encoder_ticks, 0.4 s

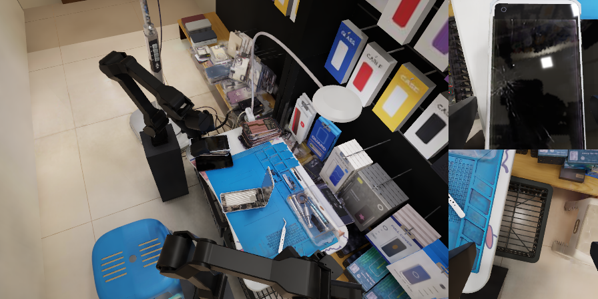R joints -34 74 69 -69 -17 -47, 242 -412 181, 38 11 -92, 26 -96 0, 86. L joints -52 56 30 -44 -17 -37, 163 184 61, 44 -8 -90, -19 -98 -1, 86. Camera -18 -472 975, 21 54 -82, 94 -35 1
1663,2888,2831,1259,1851,1515,86,1458,2682,2394,1546,1851,1622,86

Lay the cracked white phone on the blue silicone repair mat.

1663,2888,2831,1259,1850,1515,86,1461,2680,2393,1547,1853,1624,63
